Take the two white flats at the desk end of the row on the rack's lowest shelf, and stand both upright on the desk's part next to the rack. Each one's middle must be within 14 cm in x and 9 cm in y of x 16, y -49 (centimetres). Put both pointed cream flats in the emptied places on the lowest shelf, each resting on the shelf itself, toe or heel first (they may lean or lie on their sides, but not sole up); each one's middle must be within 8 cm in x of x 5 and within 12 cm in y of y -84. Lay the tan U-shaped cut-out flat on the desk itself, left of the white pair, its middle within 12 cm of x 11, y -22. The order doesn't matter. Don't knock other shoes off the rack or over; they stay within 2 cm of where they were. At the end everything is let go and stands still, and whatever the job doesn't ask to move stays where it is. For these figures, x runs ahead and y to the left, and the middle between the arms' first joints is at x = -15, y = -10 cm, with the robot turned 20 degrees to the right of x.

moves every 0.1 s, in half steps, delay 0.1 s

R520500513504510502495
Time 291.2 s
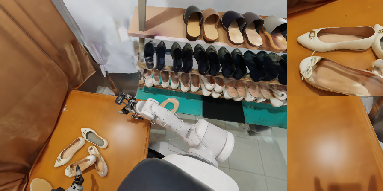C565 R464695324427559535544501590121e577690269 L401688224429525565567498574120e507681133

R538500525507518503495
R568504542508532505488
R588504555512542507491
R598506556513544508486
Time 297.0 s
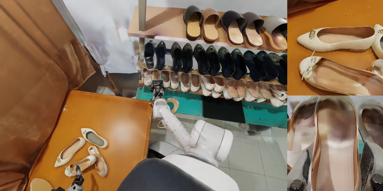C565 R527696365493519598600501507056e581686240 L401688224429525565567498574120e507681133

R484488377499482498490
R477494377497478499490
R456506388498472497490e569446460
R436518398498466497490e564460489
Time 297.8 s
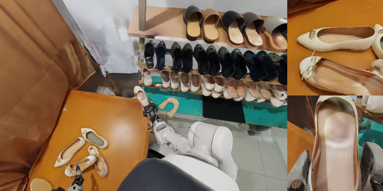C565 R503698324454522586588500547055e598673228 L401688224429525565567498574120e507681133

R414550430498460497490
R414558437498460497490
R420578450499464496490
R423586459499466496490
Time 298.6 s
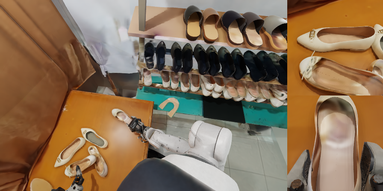C565 R473726302420529552555500584055e594682242 L401688224429525565567498574120e507681133

R503518508
R503514508499502498490
R503506508
R504504509
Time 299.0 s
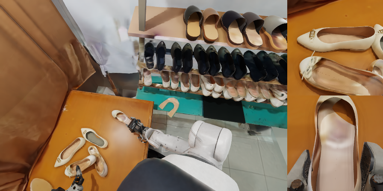C565 R472728302420530552555500584055e593683243 L401688224429525565567498574120e507681133

R505504508
R505504508
R505504508
R505504508
R504504507
R503504505
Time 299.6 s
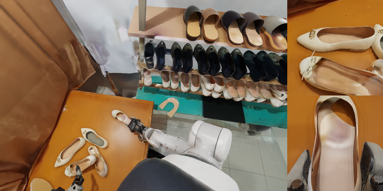C565 R472729302420530552555500584055e593683243 L401688224429525565567498574120e507681133

R502502503
R504502502
hold
hold
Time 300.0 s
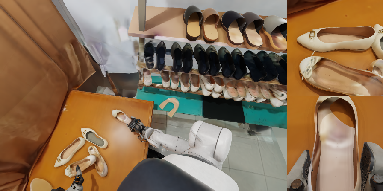C565 R473729303421530553555500583055e593683243 L401688224429525565567498574120e507681133

hold
R500500500500500500517
R500500500500500500517
R500500500500498500515
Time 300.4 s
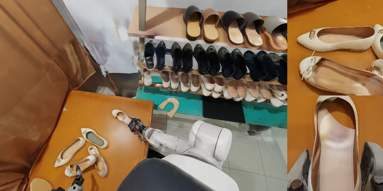C565 R473729303421530553556500583062e593683243 L401688224429525565567498574120e507681133

hold
hold
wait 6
R513486491
R526474481
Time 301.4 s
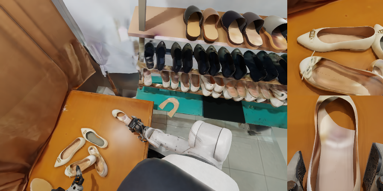C565 R473728303420530552555500584071e594682243 L401688224429525565567498574120e507681133

R549456468502502499500
R565442460
R571436499500518500500
R572436544501534502500
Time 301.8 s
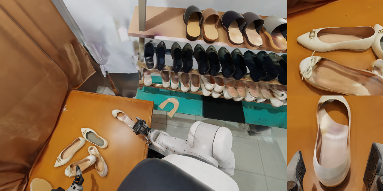C565 R485717299423530557559499580071e602675237 L401688224429525565567498574120e507681133

R564434580502544503500
R561440594502546503500
R554442601504548502500
R551444605504548502500
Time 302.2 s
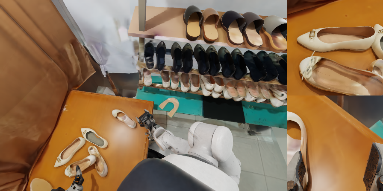C565 R497707314442528576579499561071e602673231 L401688224429525565567498574120e507681133

R540448610503546505500
R535452616505546504500
R523462623504546502500
R515470626502544503500
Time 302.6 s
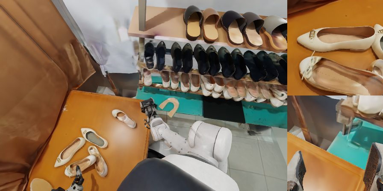C565 R506698340474527593596498528071e586681233 L401688224429525565567498574120e507681133

R508476612502538503500
R507478596501534502500
R504486572501524502500
R502488554501518502500
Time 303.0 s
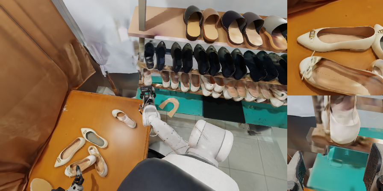C565 R508694359496526597600500505071e569689242 L401688224429525565567498574120e507681133

R501496528500510500500
R499496510e480500499
Re490498492
hold
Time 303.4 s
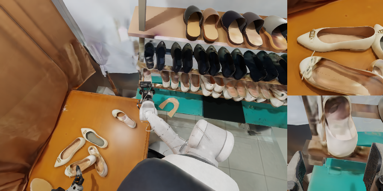C565 R509694362500526597600500501071e563690245 L401688224429525565567498574120e507681133

hold
hold
R503512512500496500500
R506524524497492499500
R517544541494490499500
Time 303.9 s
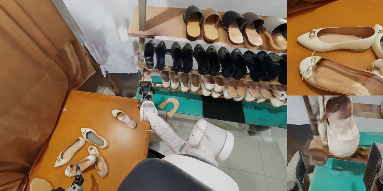C565 R509696364497527596600500503071e564690246 L401688224429525565567498574120e507681133

R522558552494486499500
R522558560493488497500
R519550562495492496500
R507534562
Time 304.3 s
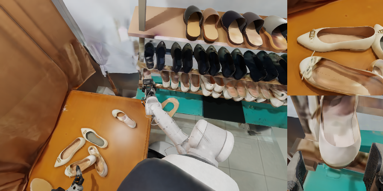C565 R511706374489531595599500512071e568691252 L401688224429525565567498574120e507681133

R503526560500498500500
R507514543500494500500
R515506531500490500500
R509502525
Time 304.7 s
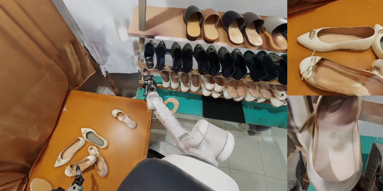C565 R512710384485531594599500516071e567691260 L401688224429525565567498574120e507681133

R503502527
R494500523
R491498520
R495500510500500500460
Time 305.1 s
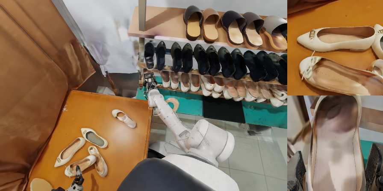C565 R512711389483531594598499518071e567691263 L401688224429525565567498574120e507681133

R498498504500500500460
R498498501500500500460
R498498501500500500460
R498498501500500500460
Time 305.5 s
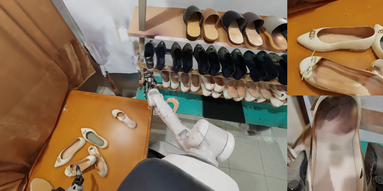C565 R512711389484531594598500517062e567691264 L401688224429525565567498574120e507681133

R498498501500500500460
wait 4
R503496493503500501490
R505492485
R511482469508500502490
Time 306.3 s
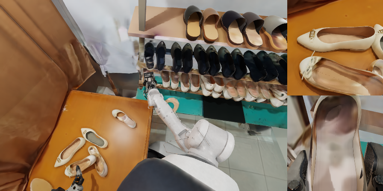C565 R512710388484530594598499517062e568691262 L401688224429525565567498574120e507681133

R515474457511500502490
R520464439511500502490
R523452428511500502490
R522456409508498502490
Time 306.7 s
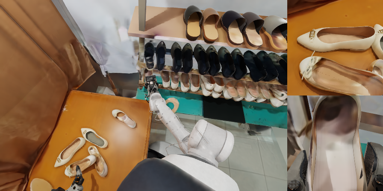C565 R515704379483523596599500517062e572690254 L401688224429525565567498574120e507681133

R521466396508496502490
R518486377503494501490
R513500365500494500490
R497512363497484499490
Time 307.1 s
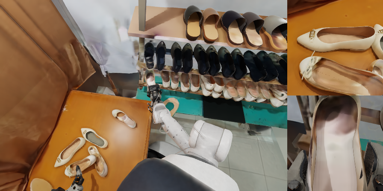C565 R518697355480518596598499521062e584683236 L401688224429525565567498574120e507681133

R484520365497474499490e588432441
R463528391496460498490e594446487
R440536415495448496490
R432538439495446496490
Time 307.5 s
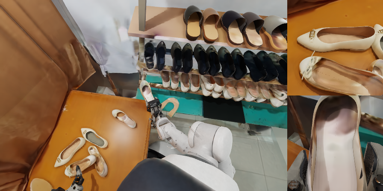C565 R510702332454520587589500547062e597674229 L401688224429525565567498574120e507681133

R431546449495448496490
R424566468497448495490
R418580484497448495490
R427582502496456493490
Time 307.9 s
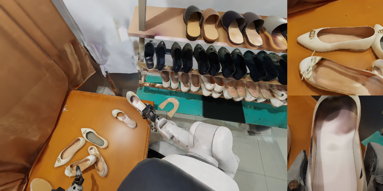C565 R493716323426525562564500577062e603676240 L401688224429525565567498574120e507681133

R439578509496466493490
R466554510498482497490
R487532506499496498490
R497516502
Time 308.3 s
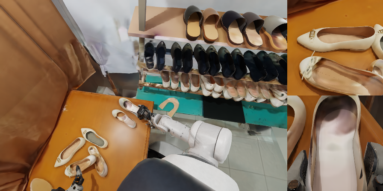C565 R486728325418529549551499586062e600681252 L401688224429525565567498574120e507681133

R500512500
R500506500
hold
hold
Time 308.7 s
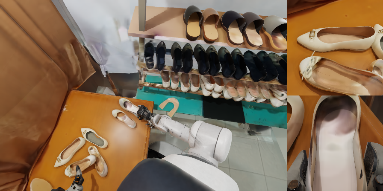C565 R486729325418529549552499586062e599681253 L401688224429525565567498574120e507681133

hold
R499500498499500498514
R500500500499500498511
R500500500500500500509
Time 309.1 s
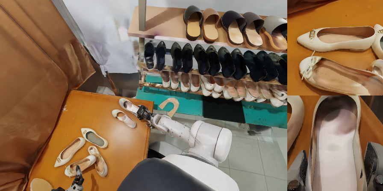C565 R486729325418530549552499586071e599681253 L401688224429525565567498574120e507681133

hold
hold
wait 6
R505480497
R510460493
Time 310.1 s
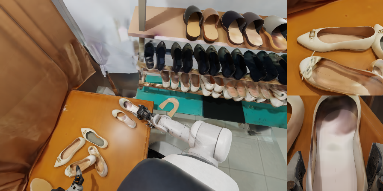C565 R486729325418530549552499586071e600681252 L401688224429525565567498574120e507681133

R518428491
R524410489
R488416470497492492500
R452434452496484486500
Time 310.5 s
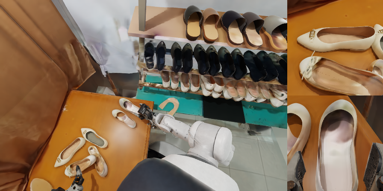C565 R488716322419532548551499586071e604678250 L401688224429525565567498574120e507681133

R416452437495478484500
R400470434492474481500
R389476432492474481500
R388474434495474482500
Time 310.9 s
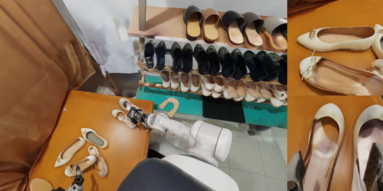C565 R470709308419549531535498594071e594684258 L401688224429525565567498574120e507681133

R389480429494480483500
R393482427492484484500
R398488416494492487500
R406494413495502489500
